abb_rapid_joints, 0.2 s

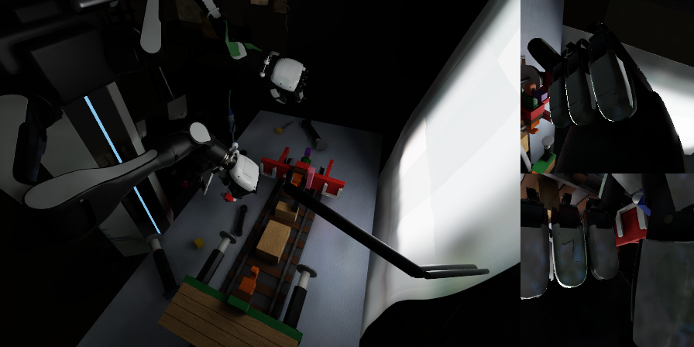R joints -11 -89 51 -50 -60 22, 308 83 97, -44 52 -73, -90 -25 37, 20, tips 39 92 67, 40 46 71, 23 74 8, 39 72 -5, 53 72 -17. L joints 45 -7 31 114 33 -50, 343 431 229, 19 1 -98, 98 11 19, 32, tips 27 -102 74, 31 -43 75, 20 -74 9, 32 -73 -5, 47 -73 -20. Camera 619 -317 679, -32 60 -73, 88 47 0
T_ROB_R: MoveAbsJ [-11.1,-89.3,50.7,-50.1,-60.0,21.8], vmax, fine, tool0;
T_ROB_R: g_MoveTo 19.7;
T_ROB_R: Set_thumb [39.2,92.1,67.0];
T_ROB_R: Set_index [39.7,46.0,71.3];
T_ROB_R: Set_middle [23.3,73.7,8.2];
T_ROB_R: Set_ring [38.7,71.8,-4.9];
T_ROB_R: Set_little [52.8,72.4,-16.6];
T_ROB_L: MoveAbsJ [44.6,-6.7,30.8,114.2,32.8,-49.9], vmax, fine, tool0;
T_ROB_L: g_MoveTo 32.0;
T_ROB_L: Set_thumb [27.2,-102.0,73.7];
T_ROB_L: Set_index [30.8,-43.3,74.7];
T_ROB_L: Set_middle [19.5,-73.9,8.9];
T_ROB_L: Set_ring [32.0,-72.9,-4.8];
T_ROB_L: Set_little [47.4,-72.7,-19.9];

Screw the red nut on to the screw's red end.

T_ROB_R: MoveAbsJ [-11.5,-91.6,52.5,-54.0,-63.2,21.6], vmax, fine, tool0;
T_ROB_R: g_MoveTo 0.0;
T_ROB_R: Set_thumb [39.2,92.7,67.2];
T_ROB_R: Set_index [39.8,45.6,71.5];
T_ROB_R: Set_ring [38.6,71.8,-5.0];
T_ROB_R: Set_little [52.8,72.4,-16.7];
T_ROB_L: g_MoveTo 37.6;
T_ROB_L: Set_thumb [27.2,-101.4,73.7];
T_ROB_L: Set_index [30.8,-44.0,74.5];
T_ROB_L: Set_little [47.3,-72.7,-19.9];
